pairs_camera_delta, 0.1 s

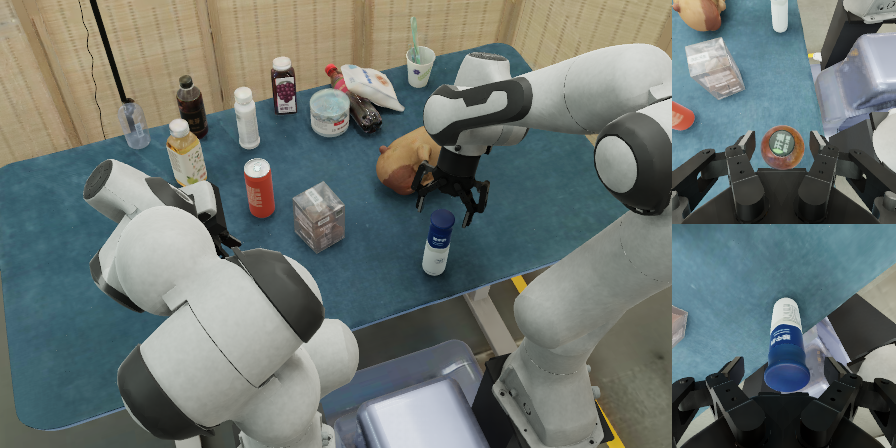R 211 -16 1406, -16 84 53, 90 34 -26, 85. L -183 63 1304, 52 40 75, 25 78 -58, 60. Camera 1277, 0 -61 -80

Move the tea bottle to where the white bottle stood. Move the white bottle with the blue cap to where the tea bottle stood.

R: position x=+0 y=+14 z=+5 rotation rx=+0.2 ry=+0.0 rz=-0.2 | L: position x=+2 y=+7 z=+9 rotation rx=-0.5 ry=-0.4 rz=+0.3 grip=+1
